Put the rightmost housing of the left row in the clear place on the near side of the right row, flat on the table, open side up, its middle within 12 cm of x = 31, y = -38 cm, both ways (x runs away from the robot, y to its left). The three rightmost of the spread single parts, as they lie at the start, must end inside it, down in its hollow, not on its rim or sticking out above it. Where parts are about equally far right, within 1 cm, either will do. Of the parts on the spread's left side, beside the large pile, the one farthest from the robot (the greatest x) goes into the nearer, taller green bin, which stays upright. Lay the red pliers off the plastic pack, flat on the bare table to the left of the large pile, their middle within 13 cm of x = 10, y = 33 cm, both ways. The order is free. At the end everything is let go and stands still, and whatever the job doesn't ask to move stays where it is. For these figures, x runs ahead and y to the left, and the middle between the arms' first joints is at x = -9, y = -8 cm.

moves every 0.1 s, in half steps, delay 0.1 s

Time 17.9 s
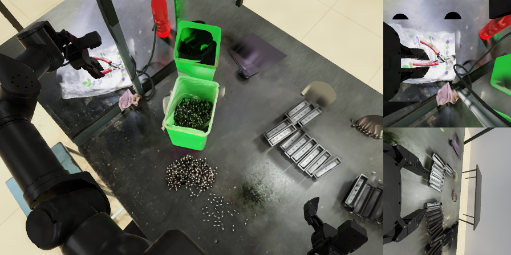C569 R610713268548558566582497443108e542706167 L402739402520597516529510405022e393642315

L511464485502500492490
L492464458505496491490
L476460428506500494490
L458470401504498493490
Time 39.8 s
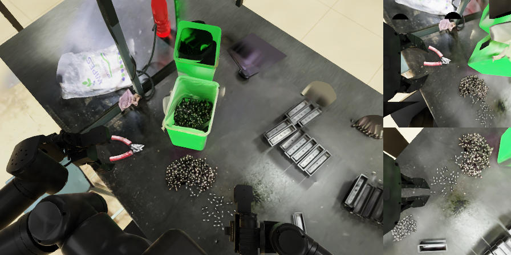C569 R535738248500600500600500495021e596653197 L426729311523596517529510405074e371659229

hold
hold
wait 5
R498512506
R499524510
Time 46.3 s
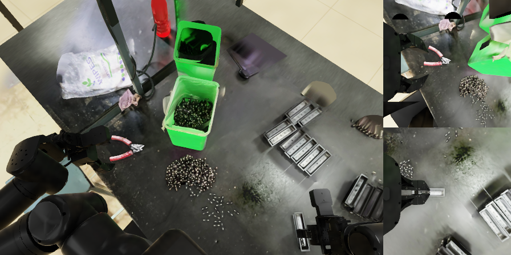C569 R594743247500600500600500506013e601640182 L426729311523596517529510405074e371659229

hold
hold
hold
hold
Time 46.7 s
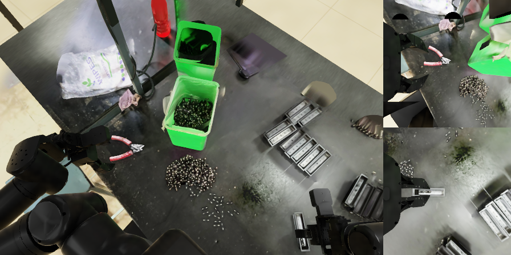C569 R595743247500600500600500506020e601639182 L426729311523596517529510405074e371659229

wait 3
R489488503500494500500
R477474506500488500500
R440472519502472501500
R411476529503458499500
R387484534502446501500
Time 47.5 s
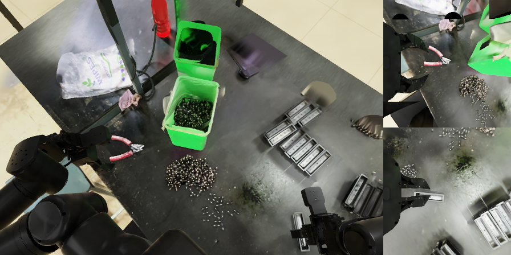C569 R587739248500600499598500519020e601638185 L426729311523596517529510405074e371659229

R380488536502444501500
R375490537500444500500
R376490535500442500500e475482595
R383492533502446501500e470478591
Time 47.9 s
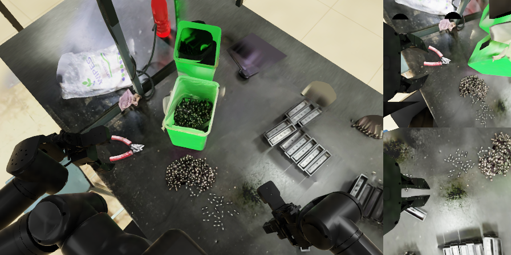C569 R563737255500600500584500555020e598637199 L426729311523596517529510405074e371659229

R395494528501450498500
R429504518501466498500
R457512512500480500500
R482514503499492502500e490486518
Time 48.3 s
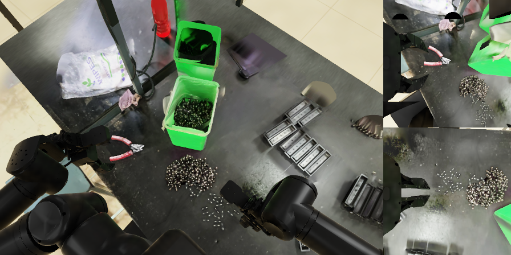C569 R546737260501600500565499576020e592634214 L426729311523596517529510405074e371659229

R490512499e495480511
R504504499
hold
hold
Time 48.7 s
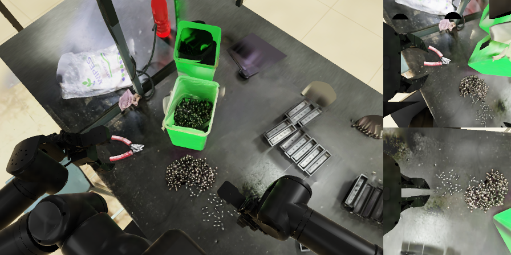C569 R544739260500600500563500578020e591633216 L426729311523596517529510405074e371659229

hold
R495512503
R494524505
R492536504
R492540504
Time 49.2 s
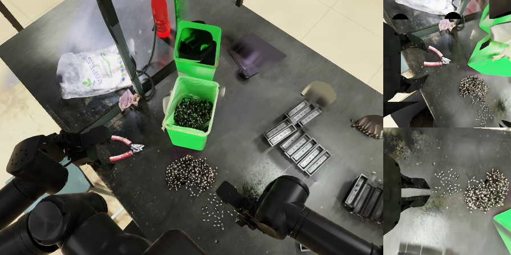C569 R543741261500600501563500578020e591634217 L426729311523596517529510405074e371659229

R493536502
R496528499
R499518497
R501512498
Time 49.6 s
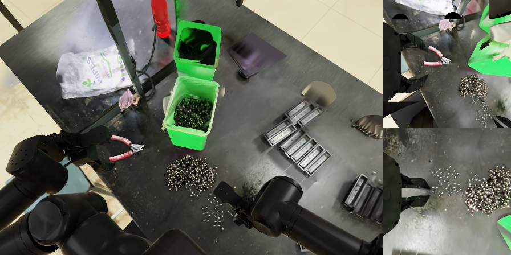C569 R542747261500600500563500578020e589638218 L426729311523596517529510405074e371659229

R500506500500500500480e496494505
R498504499500500500480e496492505
R502500501501500498487
R502500501500500500492
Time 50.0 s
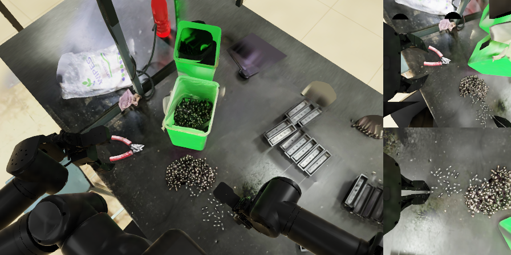C569 R542748261500600500562500578009e589637219 L426729311523596517529510405074e371659229

R500500500500500500492
R501500503500500500492
hold
hold
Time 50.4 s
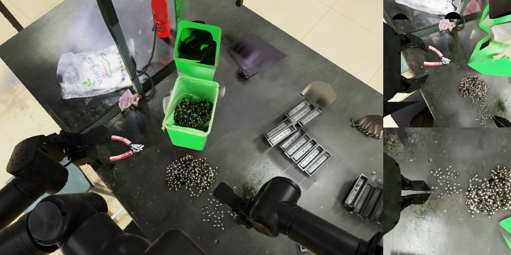C569 R542748261500600500562500578008e589637219 L426729311523596517529510405074e371659229

hold
R504484501
R504466499500502500493
R525456495502514501493
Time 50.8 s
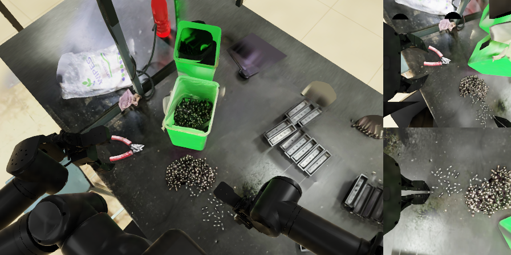C569 R543747261500600500563500578008e590636218 L426729311523596517529510405074e371659229

R544454493503524499493
R580468485501540498493
R600482483502550501493
R616492477500558500493
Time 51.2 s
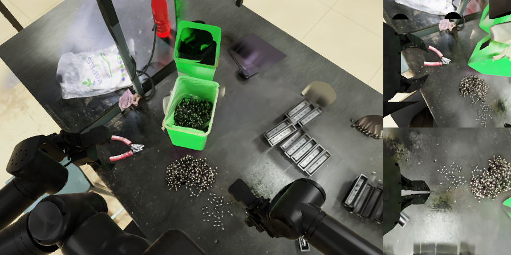C569 R553739258500600500577500564008e594632210 L426729311523596517529510405074e371659229

R618494472500560500493
R619494474501560498493
R620494472500560500493
R606498475500552500493
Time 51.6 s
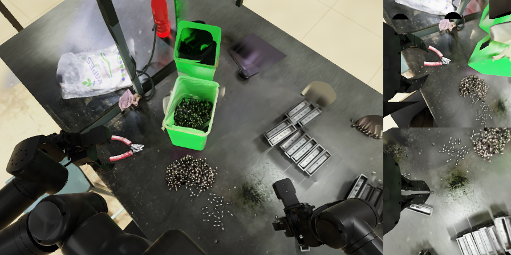C569 R576738253500600500596500527008e600632194 L426729311523596517529510405074e371659229

R597502478501546498493
R564512484500530500493e503518470
R541518490500516500493e502522482
R515518492
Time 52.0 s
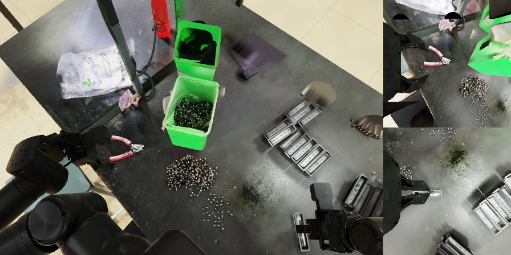C569 R593739250501600500600499500008e601633186 L426729311523596517529510405074e371659229

R506512495
R501506498
hold
hold
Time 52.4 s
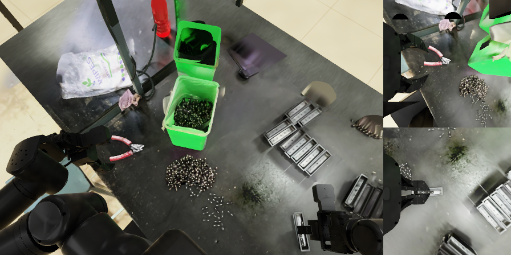C569 R594741249501600500600499499008e601634185 L426729311523596517529510405074e371659229

hold
R500506500
R500510500
R500512500
R499512497
R499510497
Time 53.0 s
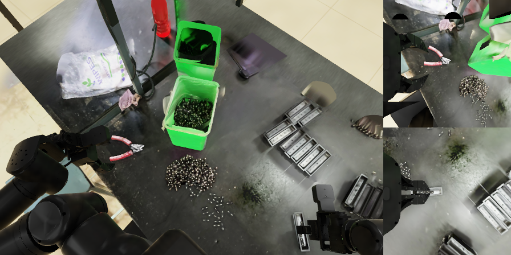C569 R594743249501600500600499499008e601635185 L426729311523596517529510405074e371659229

R499508497
R498502499500500500514
R500500500500500500510
R499484497500500500513
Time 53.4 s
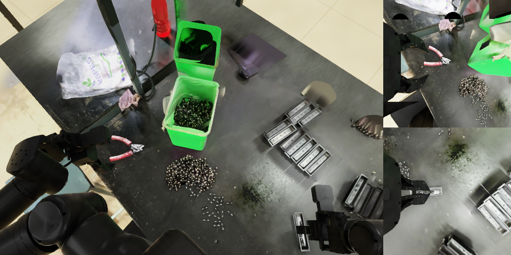C569 R594744249501600500600499499012e601635185 L426729311523596517529510405074e371659229

R499468496500500500507
R501444490500500500529
R502430486500500500527
R504430487503500499540
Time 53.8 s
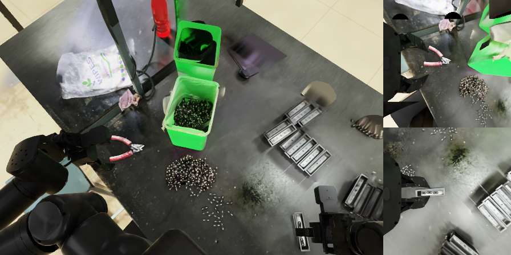C569 R594736247500600499600500498033e601633183 L426729311523596517529510405074e371659229

R502436486503500499540
R502456488501500498530
R501474496501498498516
R501490498500498500506
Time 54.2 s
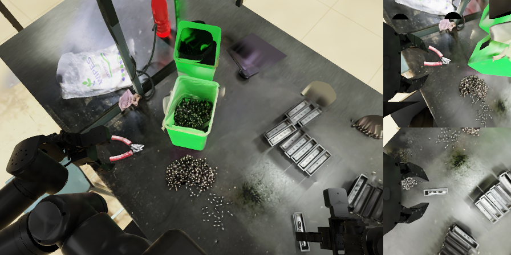C569 R594726244501600500600499498077e601628178 L426729311523596517529510405074e371659229

R501496498
hold
hold
hold
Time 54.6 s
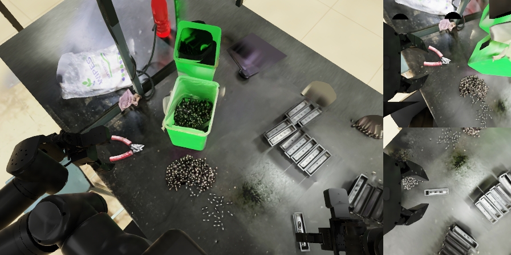C569 R594725244501600500600499499080e601628178 L426729311523596517529510405074e371659229

hold
hold
hold
hold
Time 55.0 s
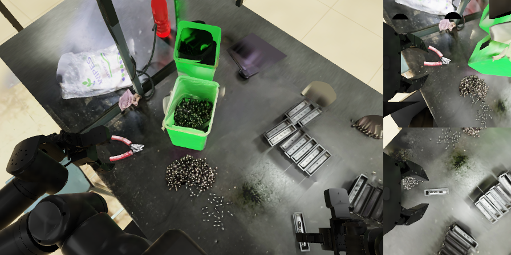C569 R594725244501600500600499499080e601628178 L426729311523596517529510405074e371659229

hold
hold
hold
hold
